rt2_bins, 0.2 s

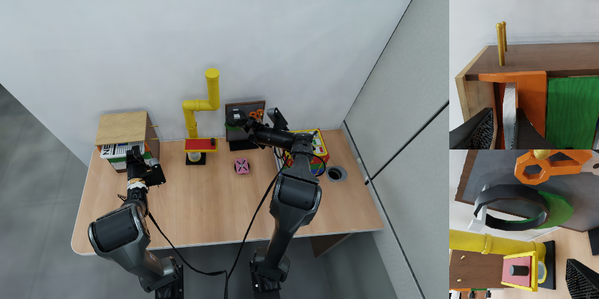R 439 -131 192, 61 69 -39, 1 -50 -87, 99. L 391 251 177, 99 14 -8, -8 1 -100, 20. Camera -118 -34 916, 55 -2 -83, -7 -100 -2

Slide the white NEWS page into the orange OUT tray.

0 128 128 128 128 128 128 1 128 128 126 127 128 128 196
